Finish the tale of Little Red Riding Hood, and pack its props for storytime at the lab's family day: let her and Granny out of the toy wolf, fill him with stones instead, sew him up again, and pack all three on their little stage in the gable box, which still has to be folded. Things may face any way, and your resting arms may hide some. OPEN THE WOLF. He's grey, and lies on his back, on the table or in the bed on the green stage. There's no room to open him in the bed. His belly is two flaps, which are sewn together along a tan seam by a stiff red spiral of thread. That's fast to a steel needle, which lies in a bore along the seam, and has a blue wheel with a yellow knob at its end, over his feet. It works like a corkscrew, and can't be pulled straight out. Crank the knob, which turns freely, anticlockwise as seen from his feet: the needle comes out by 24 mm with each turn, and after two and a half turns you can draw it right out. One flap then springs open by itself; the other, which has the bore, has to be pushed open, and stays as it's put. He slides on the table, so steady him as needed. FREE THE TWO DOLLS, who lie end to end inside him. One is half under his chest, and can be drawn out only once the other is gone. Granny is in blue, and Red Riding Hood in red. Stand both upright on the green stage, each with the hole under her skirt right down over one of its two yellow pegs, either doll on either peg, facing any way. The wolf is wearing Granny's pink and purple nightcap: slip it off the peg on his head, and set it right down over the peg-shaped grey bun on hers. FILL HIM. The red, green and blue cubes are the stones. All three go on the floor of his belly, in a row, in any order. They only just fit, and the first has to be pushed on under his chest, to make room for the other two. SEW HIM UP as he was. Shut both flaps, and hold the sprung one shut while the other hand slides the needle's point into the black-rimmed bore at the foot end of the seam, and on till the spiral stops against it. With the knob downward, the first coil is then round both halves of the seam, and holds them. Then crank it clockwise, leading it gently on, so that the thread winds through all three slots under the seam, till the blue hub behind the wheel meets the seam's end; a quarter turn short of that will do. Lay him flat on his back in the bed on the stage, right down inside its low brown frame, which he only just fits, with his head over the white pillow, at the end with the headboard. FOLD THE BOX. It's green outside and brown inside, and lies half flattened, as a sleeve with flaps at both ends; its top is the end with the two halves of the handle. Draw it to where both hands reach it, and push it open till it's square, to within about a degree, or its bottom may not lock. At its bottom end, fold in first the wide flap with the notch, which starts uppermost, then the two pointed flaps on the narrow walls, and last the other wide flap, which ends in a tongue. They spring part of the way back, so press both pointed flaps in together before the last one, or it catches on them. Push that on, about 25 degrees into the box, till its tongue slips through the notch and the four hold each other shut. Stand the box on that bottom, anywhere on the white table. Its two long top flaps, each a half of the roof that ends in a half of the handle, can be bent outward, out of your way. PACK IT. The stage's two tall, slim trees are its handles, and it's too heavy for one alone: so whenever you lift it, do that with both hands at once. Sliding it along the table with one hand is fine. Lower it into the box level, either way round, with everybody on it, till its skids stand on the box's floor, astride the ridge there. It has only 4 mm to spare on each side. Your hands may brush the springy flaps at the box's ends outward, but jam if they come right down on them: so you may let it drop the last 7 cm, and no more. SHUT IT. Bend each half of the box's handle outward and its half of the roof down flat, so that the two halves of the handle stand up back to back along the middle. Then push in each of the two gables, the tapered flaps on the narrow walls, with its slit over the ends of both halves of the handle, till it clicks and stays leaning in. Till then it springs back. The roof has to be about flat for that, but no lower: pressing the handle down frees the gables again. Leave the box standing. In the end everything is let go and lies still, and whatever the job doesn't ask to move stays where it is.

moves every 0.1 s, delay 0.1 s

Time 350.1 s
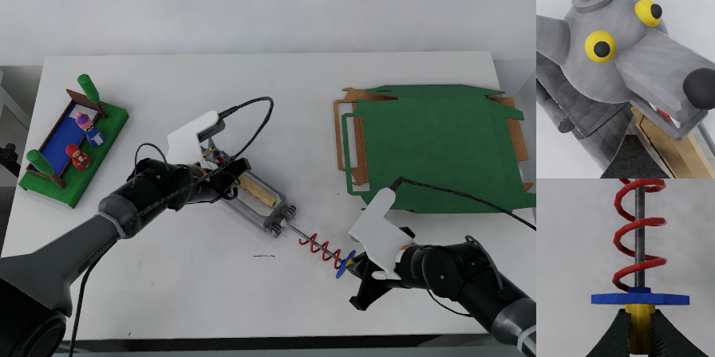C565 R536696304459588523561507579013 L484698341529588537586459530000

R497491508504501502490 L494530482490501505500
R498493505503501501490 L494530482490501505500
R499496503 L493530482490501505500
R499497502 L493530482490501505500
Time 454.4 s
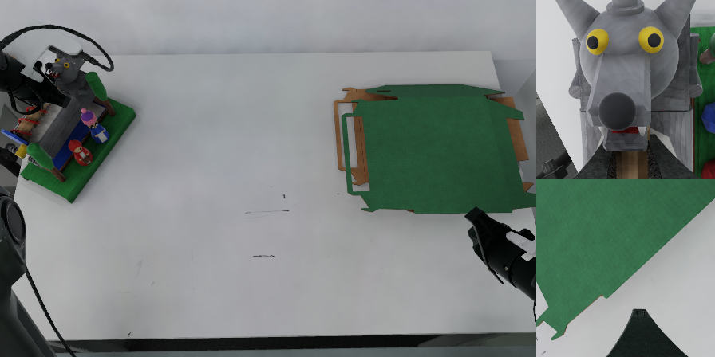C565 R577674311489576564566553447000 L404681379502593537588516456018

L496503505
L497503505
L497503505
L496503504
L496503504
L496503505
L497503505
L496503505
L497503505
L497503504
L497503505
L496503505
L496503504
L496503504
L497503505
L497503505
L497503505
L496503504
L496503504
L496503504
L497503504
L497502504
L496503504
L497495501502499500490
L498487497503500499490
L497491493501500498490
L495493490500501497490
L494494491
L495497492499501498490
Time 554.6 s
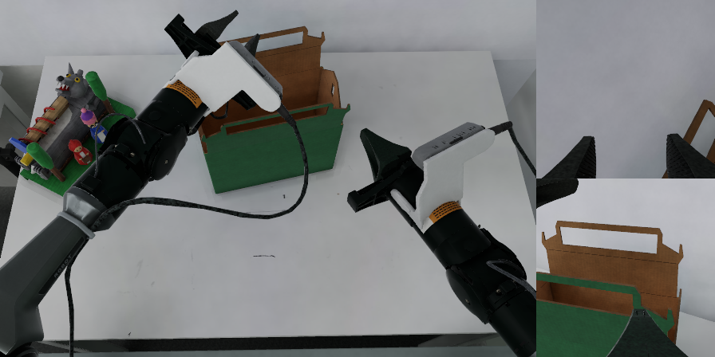C565 R533640335451515586587504549000 L494629369546513588568558456040

R470473525496497498500 L485494513491494491500
R467470528495497497500 L483493515491492490500
R474475522497498498500 L485493510493493492500
R474476522497500497500 L483493511494492493500
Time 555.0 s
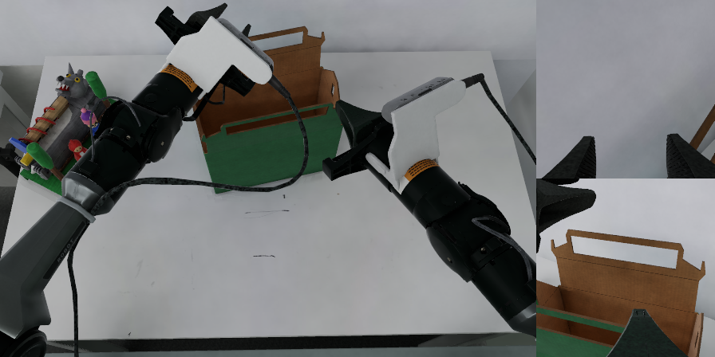C565 R524634341450525583586504551000 L490630373541520589576546454040

R471475524495501497500 L480493512493491493500
R468471527494502496500 L476494515492489491500
R470482525491505493500 L471497516490487490500
R473494521488507491500 L467499518488485489500
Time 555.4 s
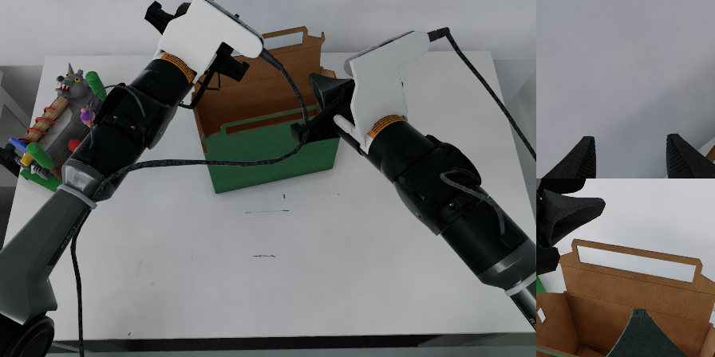C565 R515630348453538580587504549000 L486631378534525590584536458040

R481511515486508489500 L463502517487483489500
R488522509486509487500 L461504515487482489500
R495514506493506491500 L459506513488482489500
R499501505499504496500 L458507512488481490500
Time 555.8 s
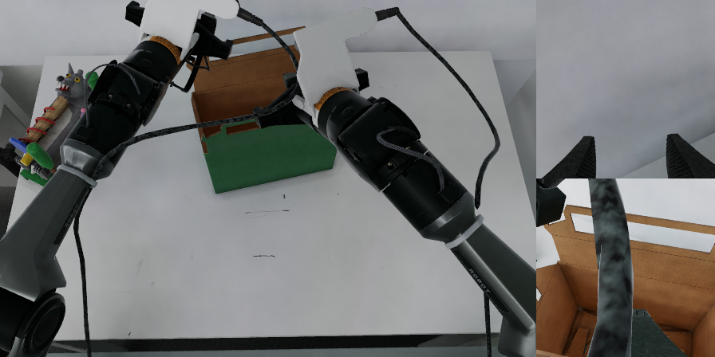C565 R508637351466560572591501541000 L476636385521536591593519470040

R501489506504502500500 L457509509489480491500
R501483507507501501500 L456511506489479491500
R500484507507500501500 L455513502489478493500
R500484507507500501500 L454514500489478494500
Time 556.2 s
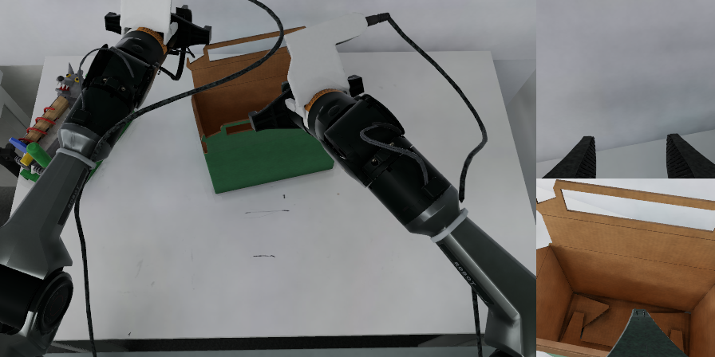C565 R508639351470564570592501539000 L465643389507548588599505489040

R500484507507500501500 L465506497493484497500
R500485507507500501500 L464506495494484497500
R500485506507500501500 L461508495493482497500
R500485506507500501500 L466504495494485498500
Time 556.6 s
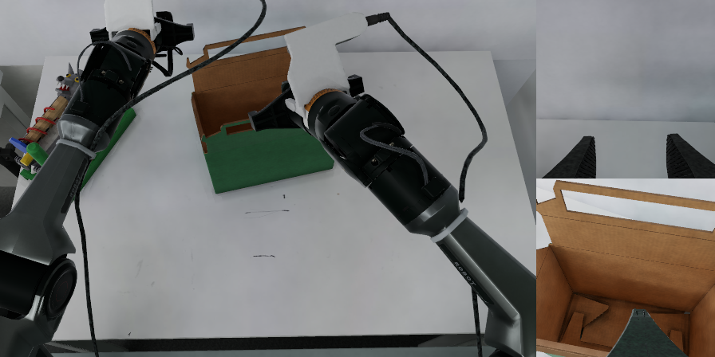C565 R508639351470564570592501539000 L456650390495557582600498507040

R500485506507500501500 L464509493493483498500
R500484507507500501500 L462513490492482499500
R501485507507500501500 L466510490493484499500
R500486506506500501500 L464513487493483500500
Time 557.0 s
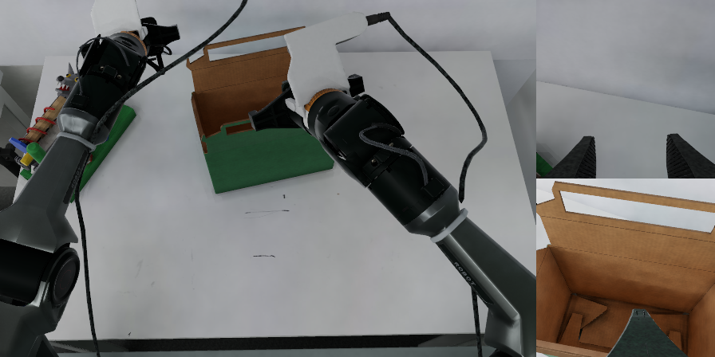C565 R509639351470564571592500539000 L448657390486564575597494524040

R499486505506499501500 L462516485492481501500
R499487505506499501500 L464514484492482501500
R499487505505500501500 L462518482491482502500
R499487505506499501500 L463519481491482502500
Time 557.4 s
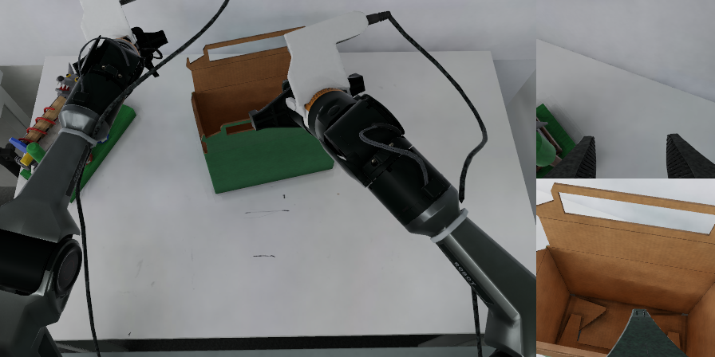C565 R509639351470564571592500539000 L441664389477570568592493539040

R499487505506499501500 L464517481491483502500
R499488505505500501500 L470509483493487503500
R499488505505499501500 L472506484493488504500
R499488505505499501500 L474504484494489504500
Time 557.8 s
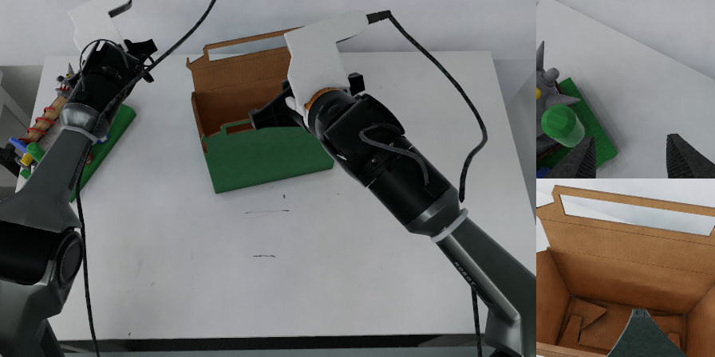C565 R509638351470563571592500539000 L435671387470575560586493551040

R500489505505500501500 L473504484494489504500
R500489505505500501500 L474501484494490504500
R499489505505499501500 L475500484494491505500
R499489505505499501500 L476500484494491505500
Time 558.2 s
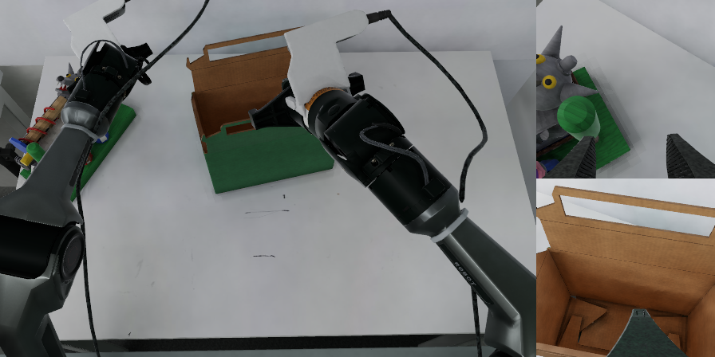C565 R508638351470563571592500539000 L432675386468577555582494557040

R500489505505500501500 L478499485495491504500
R500489505505500501500 L477498485495491504500
R499489505505499501500 L477496485495492505500
R499489505505499501500 L479494485495493505500
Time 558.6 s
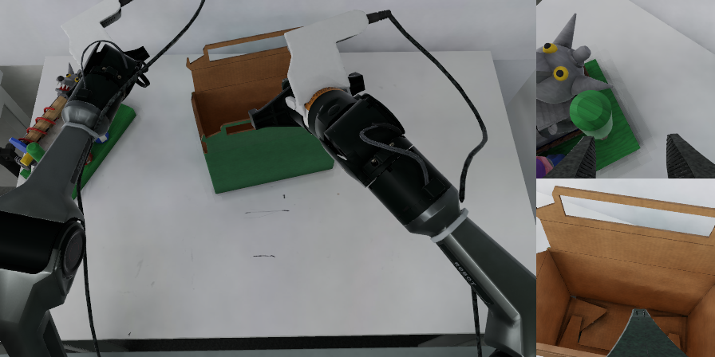C565 R508638351470563571592500539000 L430678385466579552579495561040

R500489505505499501500 L482492486496494505500
R500489505505499501500 L483490486497495505500
R499489505505500501500 L483489487497495505500
R499489505505500501500 L483489487497496505500
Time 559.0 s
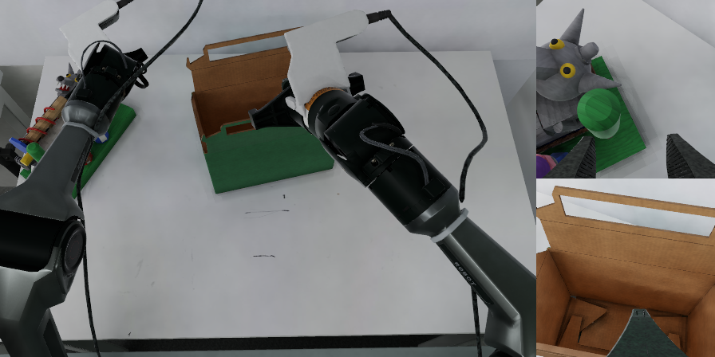C565 R508638351470563571592500539000 L430679385465579550578495562040

R500489505505499501500 L483489487497496506500
R500489505505499501500 L483489487497496506500
R499489505505499501500 L484489487497496505500
R499489505505500501500 L484489487497496505500
R500489505505500501500 L484489487497496506500
R499489505505499501500 L484489487497496506500
R499489505505499501500 L484489487497496505500
R500489505505499501500 L484489487497496505500
R500489505505499501500 L484489487497496506500
R499489505505499501500 L484489487497496505500
R499489505505500501500 L484489487497496505500
R499489505505500501500 L484489487497496506500
R499489505505499501500 L484489487497496505500
R499489505505499501500 L484489487497496505500
R500489505505499501500 L484489487497496506500
R500489505505499501500 L484489487497496506500
R499489505505499501500 L484489487497496505500
R499489505505500501500 L484489487497496505500
R500489505505500501500 L484489487497496505500
R499489505505499501500 L484489487497496505500
R500491505504499501500 L484489487497496505500
R500492505504499500500 L484489487497496505500
R500492505504500500500 L484489487497496505500
R500492505504500501500 L486490488497496505500
R500492505504500501500 L490492490498497504500
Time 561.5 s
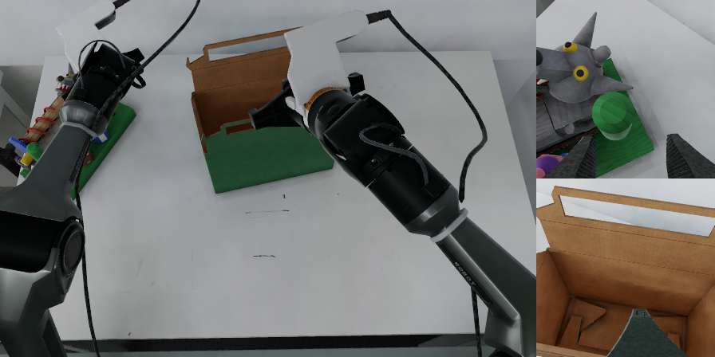C565 R508638351470563571592500539000 L428678383463579549577497564040

R500491505504499500500 L494495494498498502500
R501491505504499500500 L496498496
R501491505504499500500 L497498496
R500491505504500501500 L498498497
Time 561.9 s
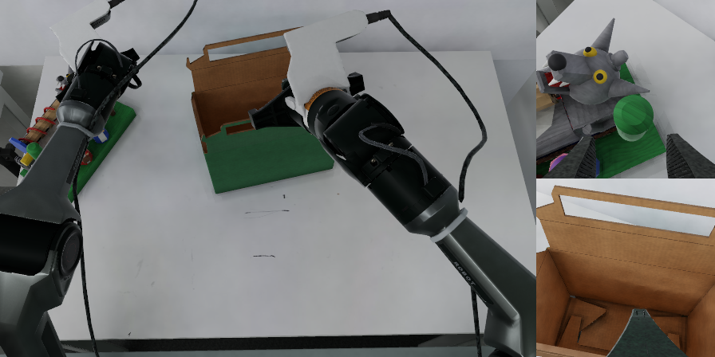C565 R508639351470563571592499539000 L426677382461579547576499565040

R500491505504500501500 L498498497
R500491505504500501500 L498498497
R501491505504500501500 L498498497
R501491505504500501500 L498498497
R500491505504500501500 L498498497
R500491505504500501500 L498498497
R501491505504500501500 L498498497
R501491505504500501500 L499498498
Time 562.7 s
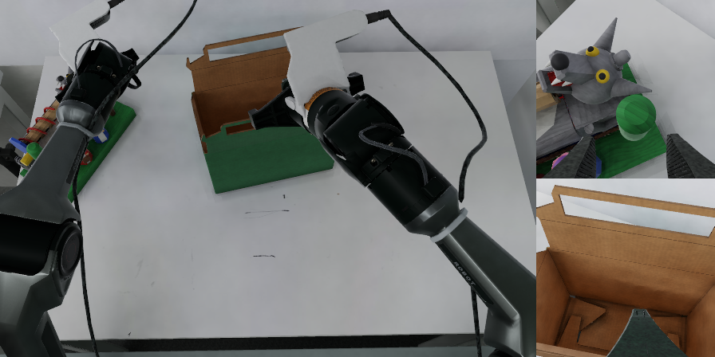C565 R508639351470563571592499539000 L426677382460579547576500565040

R500491505504500501500
R500491505504500501500
R501491505504500501500
R501491505504500501500
R500491505504500501500
R500491505504500501500
R501491505504500501500
R501491505504500501500
R500491505504500501500
R500491505504500501500
R500490505505500501500
R500488505505500501500
R500488504505500501500
R499488504505499501500
R499488505505499501500
R500488505505500501500
R500488504505500501500
R499489504505499501500
R499489504505499501500
R500489505505500501500
R500489505505500501500
R499488504505499501500
R500489504505499501500
R500489505505499501500
R500489505505500501500
R500489504505500501500
R499489504505499501500
R499489504505499501500
R500489504505499501500
R500489505505499501500
R499489505505499501500
R500489505505499501500
R499489504505499501500
R499488504505499501500
R499489504505499501500
R500489504505499501500
R499489504505499501500
R498497505505499501500
R497505506505499501500
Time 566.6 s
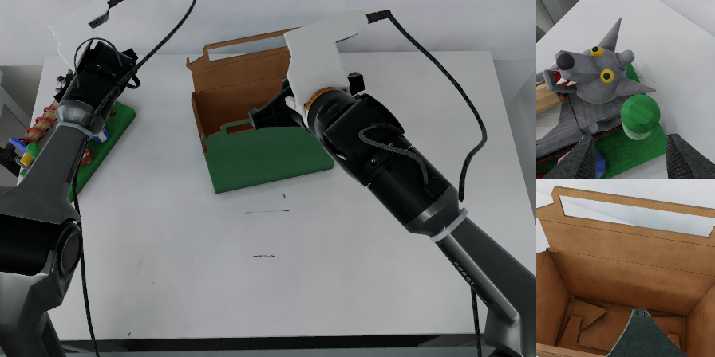C565 R508639351470563571592499539000 L426676381460579546576500565040

R497512506504499501500
R496513507504499502500
R496512506505499502500
R497512507505499502500
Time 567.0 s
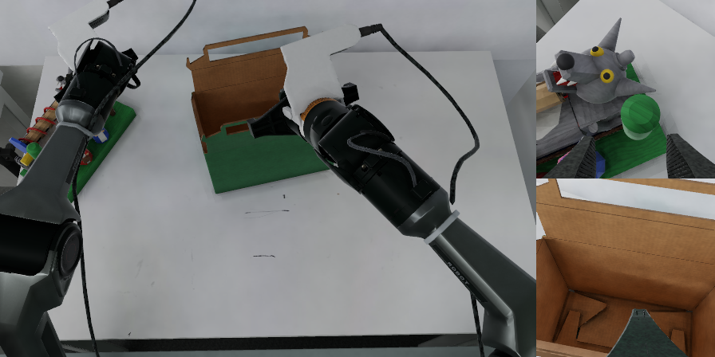C565 R508646352470564571592500539000 L426676381460579546576500565040

R497513507505499501500
R496513506504499501500
R496515506504499501500
R496517506504499501500
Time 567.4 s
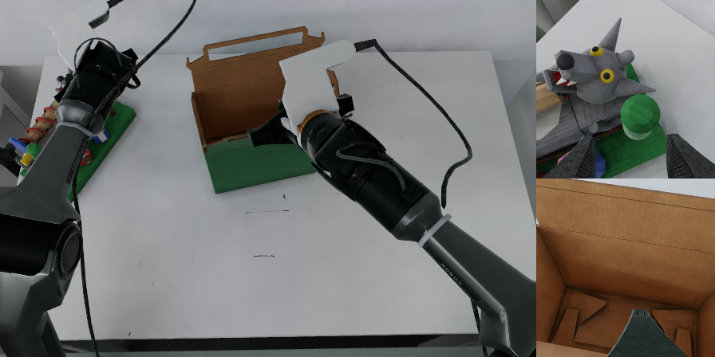C565 R507653352470564571592500539000 L426676381460579546576500565040

R497519501503499500500
R499519496503498500500
R501516489503498500500
R502513485503499500500
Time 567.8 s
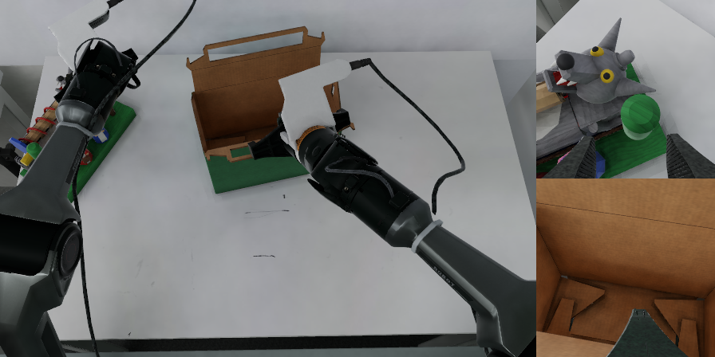C565 R508662351471565571592500539000 L426676381460579546576500565040

R503510483503499500500
R504511483503499500500
R505513485503499499500
R505515486503500499500
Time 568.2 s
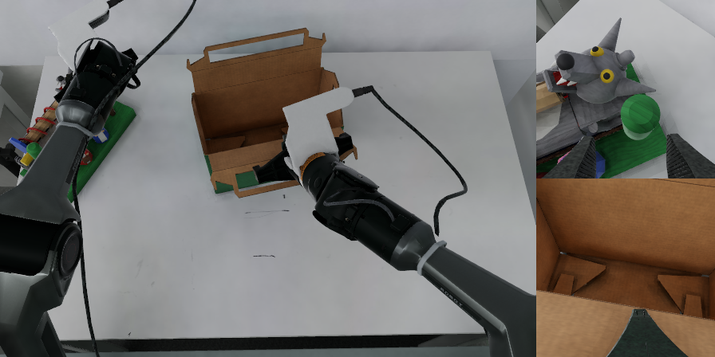C565 R509668345471565571592499538000 L426676381460579546576500565040

R504508492503499499500
R502503497
hold
R501499501
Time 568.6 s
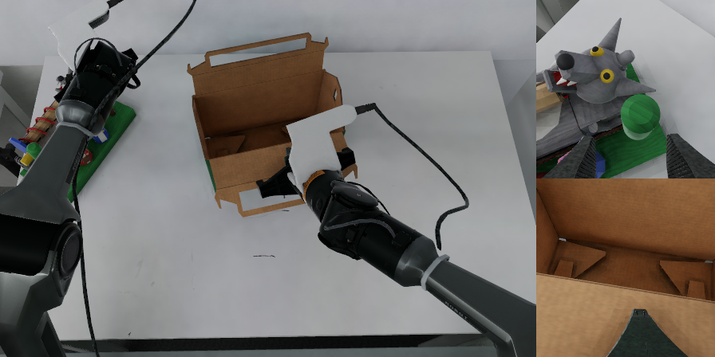C565 R510671342471564571593499538000 L426676381460579546576500565040

R501484499
R500469497
R501456493502498499500
R503449489
